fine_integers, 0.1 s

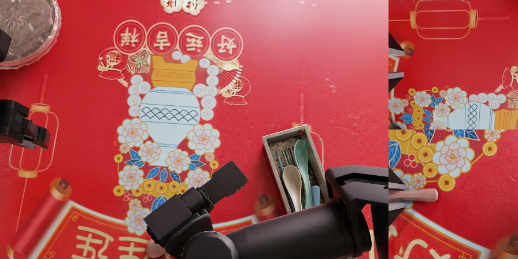R 204 43 15, -1 0 -100, -74 -67 1, 19. L 319 302 162, 0 -25 -97, 0 -97 25, 21. Camera 151 17 851, 29 2 -96, 7 -100 0
20358,4262,1532,28707,-12655,-60,1873,31860,30204,16186,28850,-29,-29,2128

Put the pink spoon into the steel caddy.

20458,4251,1534,28745,-12670,75,0,31845,30186,16179,28859,-24,-32,2202
